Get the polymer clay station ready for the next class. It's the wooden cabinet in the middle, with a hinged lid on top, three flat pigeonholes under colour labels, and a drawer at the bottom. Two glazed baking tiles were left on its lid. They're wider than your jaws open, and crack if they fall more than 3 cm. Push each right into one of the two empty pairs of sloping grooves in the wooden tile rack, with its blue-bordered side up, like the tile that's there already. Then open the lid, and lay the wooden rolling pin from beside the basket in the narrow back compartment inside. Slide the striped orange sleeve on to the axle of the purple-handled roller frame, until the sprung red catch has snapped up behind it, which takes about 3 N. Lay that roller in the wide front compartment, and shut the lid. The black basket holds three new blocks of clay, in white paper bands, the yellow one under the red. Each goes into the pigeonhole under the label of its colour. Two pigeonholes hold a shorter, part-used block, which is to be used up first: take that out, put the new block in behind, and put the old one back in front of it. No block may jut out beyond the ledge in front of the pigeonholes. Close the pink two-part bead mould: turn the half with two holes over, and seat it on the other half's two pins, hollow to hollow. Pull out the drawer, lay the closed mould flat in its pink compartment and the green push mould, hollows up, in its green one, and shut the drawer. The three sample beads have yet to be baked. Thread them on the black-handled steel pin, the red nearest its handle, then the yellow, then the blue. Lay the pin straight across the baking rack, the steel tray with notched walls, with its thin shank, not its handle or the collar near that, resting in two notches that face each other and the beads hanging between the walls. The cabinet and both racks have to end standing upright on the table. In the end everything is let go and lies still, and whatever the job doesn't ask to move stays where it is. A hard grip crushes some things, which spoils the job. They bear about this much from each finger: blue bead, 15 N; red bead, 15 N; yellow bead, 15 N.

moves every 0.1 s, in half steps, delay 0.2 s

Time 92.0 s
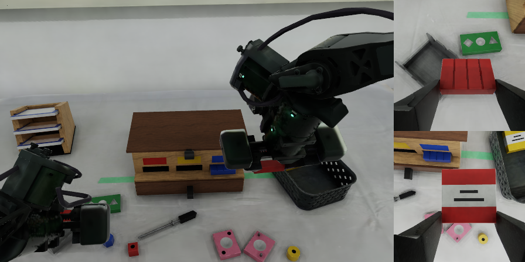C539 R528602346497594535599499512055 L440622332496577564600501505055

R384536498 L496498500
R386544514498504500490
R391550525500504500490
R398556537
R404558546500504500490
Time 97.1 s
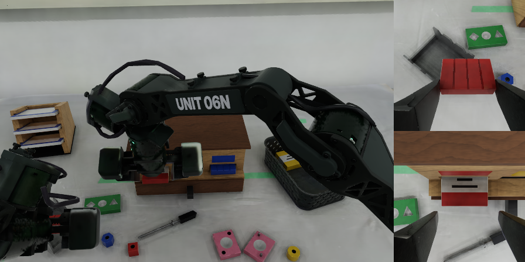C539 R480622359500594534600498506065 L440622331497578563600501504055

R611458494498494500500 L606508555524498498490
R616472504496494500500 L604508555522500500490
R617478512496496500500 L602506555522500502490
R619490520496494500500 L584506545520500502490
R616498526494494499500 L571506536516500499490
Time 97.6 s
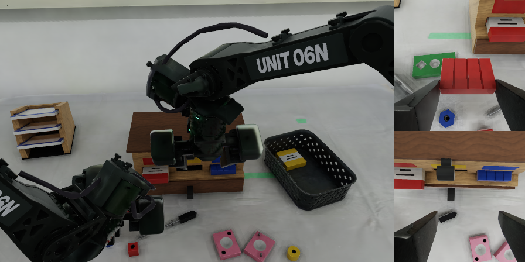C539 R506610357499595532600498509065 L464624345496564577600500504055

R613510534494494499500 L546502526510498499490
R611514542496494500500 L531500519508498501490
R606524547496494500500 L511502507
R602528553496494500500 L504502502
R597534559496494500500
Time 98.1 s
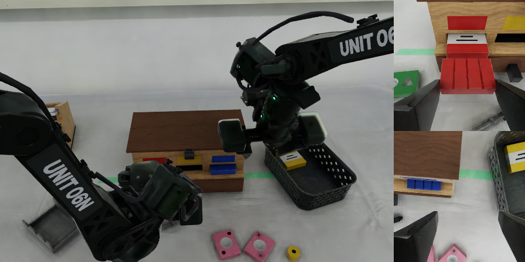C539 R535611365498596528599498514065 L478626352496555583600501505055

R591540560496494500500
R574538555496494500500
R558536549496496500500
R533526535
R518518524
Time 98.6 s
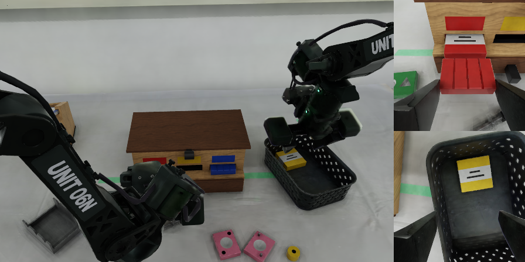C539 R557620379497597524598498519065 L478626352496555584600501505055

R507510511
R502500504
hold
hold
hold
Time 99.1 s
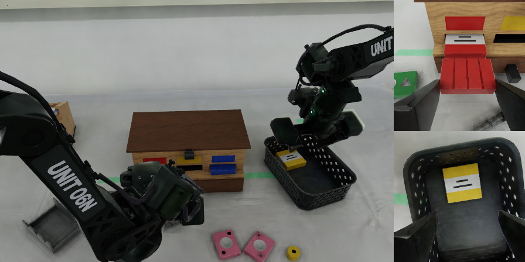C539 R561624383497597523598499519065 L478626352496555584600501505055

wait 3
R497534510500484500500 L499500512
R495570516498470500500 L498502524
R495572516500476500500 L497502532
R497552514500488500500 L497504532
R497534510 L497502530
R497524508 L500504524
R497514506 L500504522
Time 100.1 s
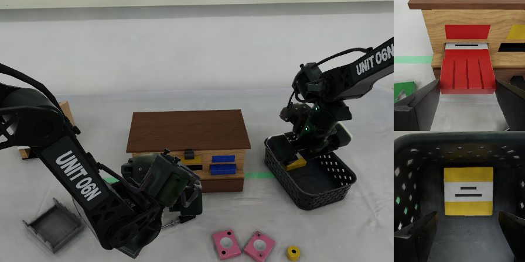C539 R560636386493597522594499534065 L477627359495555584600501505055

R500510504 L500502522
R500504504502500500478 L498500520
R500502500500500500478 L498500518
R500502500500500500487 L500500520
R500500500500500500490 L500500524
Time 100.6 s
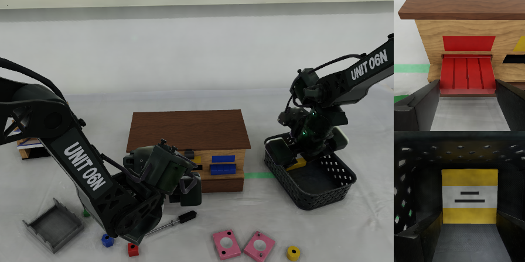C539 R560639387493597522594499534056 L477627364496555584600501505055

R500502498500500500490 L500500524
R500500500500500500490 L498500522502500502490
L499500514
L499500508
L500500504
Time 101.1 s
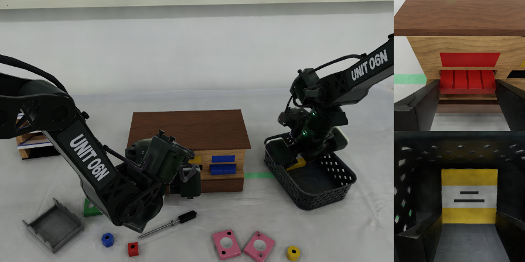C539 R560639387493597522594499534054 L477627369495554584600501505055

hold
hold
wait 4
L502500500500500498515
L500500500500500498515
L500500500500500500511
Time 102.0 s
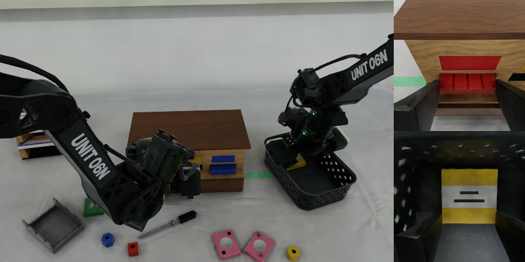C539 R560639387493597522594499534054 L477627370495554584600501505056

hold
hold
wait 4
R500468498
R500434498
R492412477500502502490 L499492470498498498500
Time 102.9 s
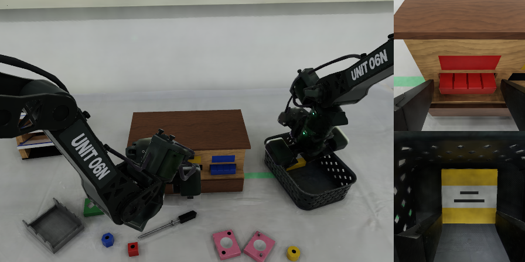C539 R560639387493597522594499534055 L477627370496554584600501505068

R488412453498506502490 L499482440498494496500
R474418429498508500490 L495480437490478479500
R463422420498510500490 L488482451481462466500
R453432416498512500490 L482482458476454458500
R451438411496512500490 L482484456476456458500
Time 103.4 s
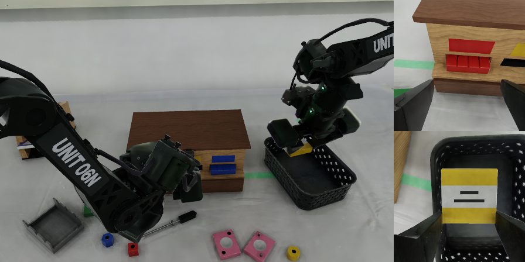C539 R556618377493598521595500531055 L476624360492559581599493515068

R443446413498512500490 L484484458478456458500
R435454412498512500490 L484484456477454460500
R423472419498514500490 L484484456476454458500
R414482426498514498490 L484484458476454458500
R404506450500514498490 L482486458476456458500
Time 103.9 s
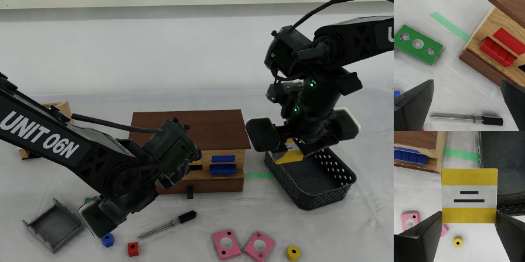C539 R539604353496598519598500521055 L471620348486579559573468561068

R396522467500514500490 L484484456476454458500
R394540493502512500490 L484484456476454458500
R397550509502510500490 L484484456475454460500
R405560528502508500490 L484484456477456460500
R412562541502506500490 L484484456477456460500
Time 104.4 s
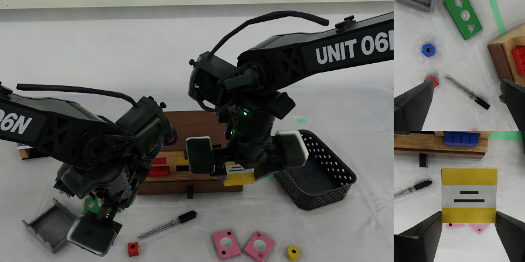C539 R516609346499598519599499511055 L467616338495592539534465587068

R430554542 L487488463479462466500
R446546542502504500490 L491490469482468470500
R464532527 L494492479490480481500
R477520516 L497494488493486487500
R489508509 L498496496499494494500
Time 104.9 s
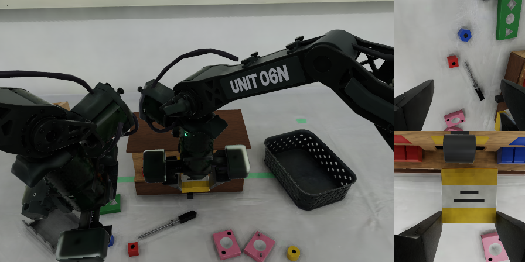C539 R498623354500598520600498507055 L464613329512596524493477597068

R496502504
hold
hold
hold
hold
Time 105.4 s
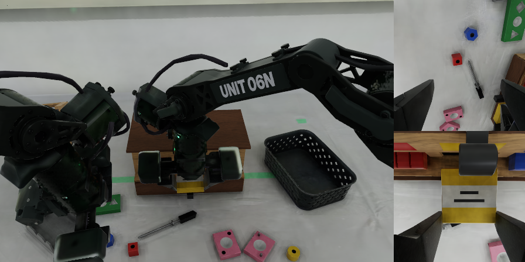C539 R496626356500598520600498507055 L463612328514596523488479597068

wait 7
R499504506
R501512512
R498508518
R500506518
R499502516
R499502516
R499498516
R499500514
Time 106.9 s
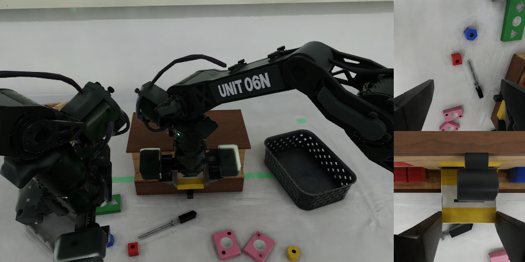C539 R496627360500598521600498506055 L463612328514596523488479597068

R499500510
R497500506
hold
hold
hold
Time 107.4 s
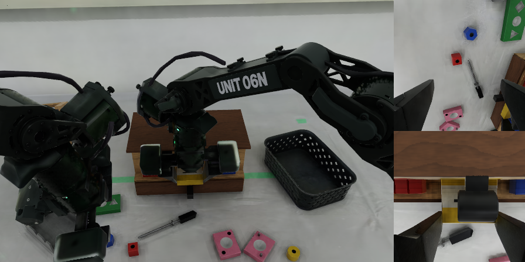C539 R496627362500598520600498506055 L463612328514596523488479597068

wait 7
R501500516502502500490
R497500530
R497498534
R498496528
R498498518
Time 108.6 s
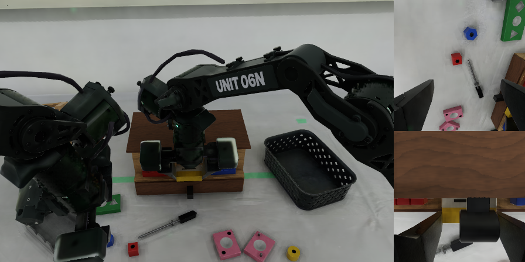C539 R496627366500598521600499505055 L463612328514596523488479597068

R499500512
R499500506
hold
hold
hold
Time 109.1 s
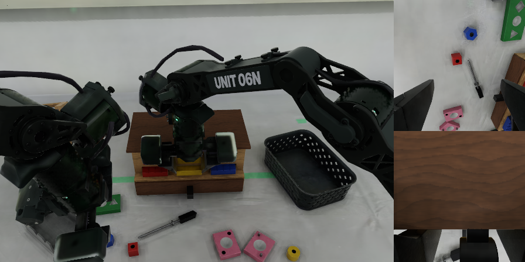C539 R495627369501598521600498505055 L463612328514596523488479597068

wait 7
R500498498502498500514
R502500500500498500511
R500500500500500500508
hold
hold
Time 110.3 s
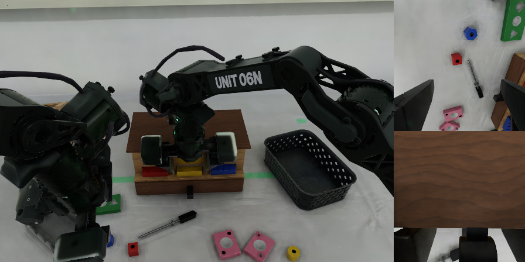C539 R495627369500598521600498506065 L463612328514596523488479597068

hold
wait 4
R506474476
R512448453
R542448431500496500500
R573460426500494500500
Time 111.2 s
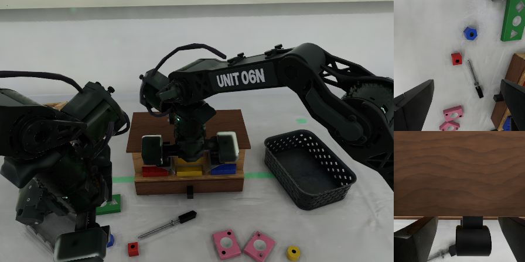C539 R496624367500598521600498506065 L463612328514596523488479597068

R594470430500490500500 L534514521500488500490
R600470434500486500500 L569530540498478498490
R605484465500476500500 L586536552498472498482
R607494491500468500500 L582538553500472498487
R590506524500466500500 L578536549500474498482
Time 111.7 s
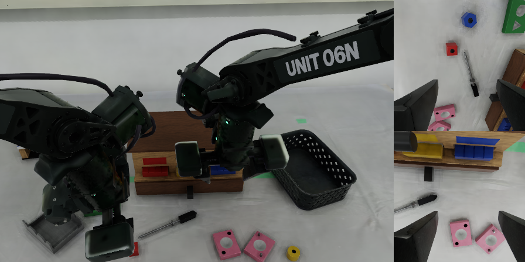C539 R516614350499598522599498514065 L472616333512596524479479596057

R569514542500466500500 L576534549500474498488
R544512530502476500500 L563528538500478500487
R531504511502486500500 L552524531500484500492
R512502497 L532516521500488500494
R506500499 L521510514500492500500
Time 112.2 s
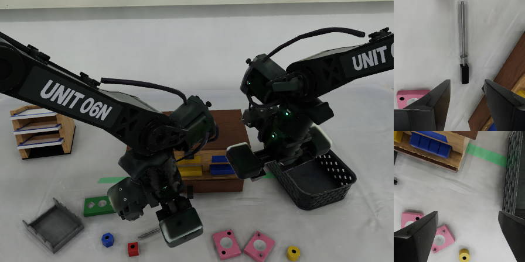C539 R535616355493598521592498539065 L489625344507596526459479589032

R498498500 L508506505
L504502500
hold
hold
hold
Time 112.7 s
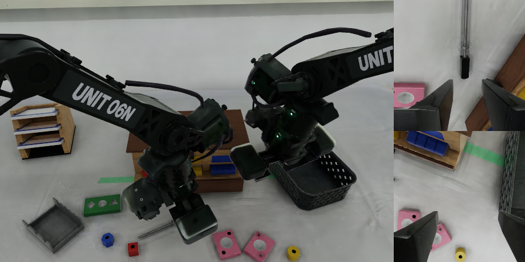C539 R536616355493598521592498540065 L493627346505596526455479587029

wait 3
L501530508
L505562516
L503560514
L501544510
L503528506
L503520506
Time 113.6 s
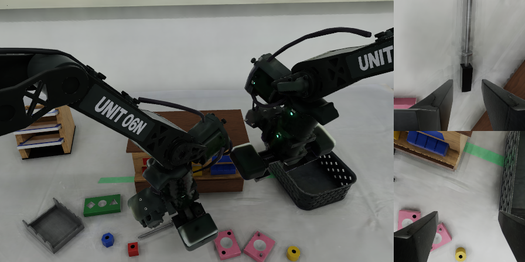C539 R536616355493598521592498540065 L493636349505596526455479587029

L502512502
L502508500
L502504500500500498471
L500502500500500498471
L500502500500500500484
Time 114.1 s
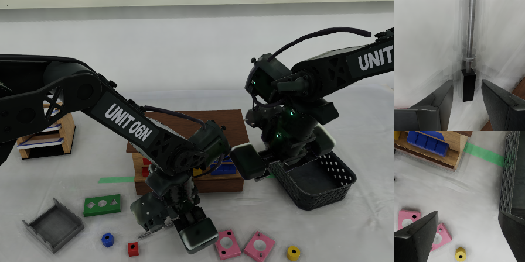C539 R536615356493598521592498540065 L494640350505596526455479587023

L500502500500502500488
L500500500498500500488
L498500498498500500488
L500500500
hold
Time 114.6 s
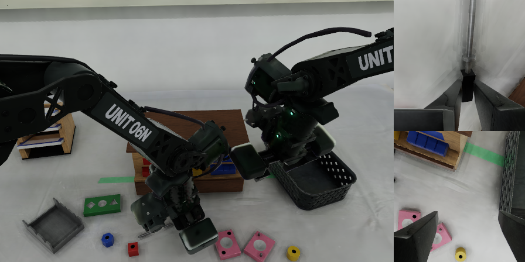C539 R536615355493598521592498540065 L494640350506596526456479587013

hold
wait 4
L492474495500508502490
L485450489500516504490
L472458479497538508490
L460480470495558512490
